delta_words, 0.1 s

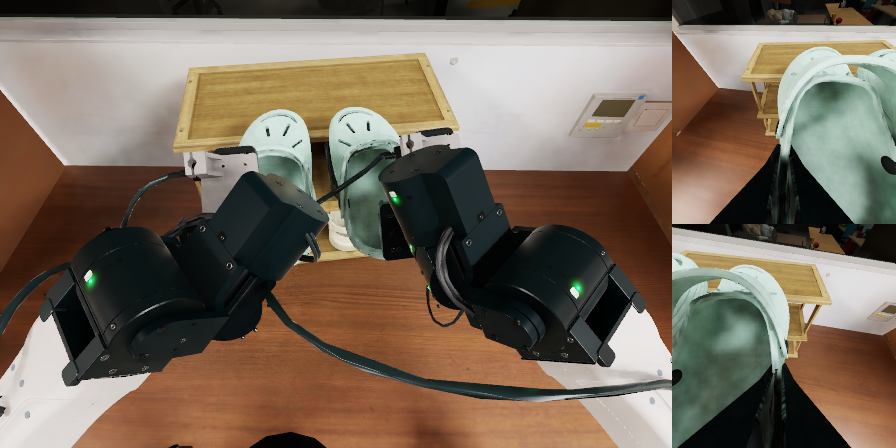R 94 366 307, -4 52 85, 99 -8 9, 6. L -113 363 280, -15 51 85, 99 5 15, 6. Camera 786, 0 80 59, 100 0 0

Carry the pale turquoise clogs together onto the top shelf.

R left 13 down 5 away 60 tipnear 1 ccw 1 tipright 1 close 6 L left 2 down 9 away 57 tipnear 2 cw 1 tipleft 3 close 6
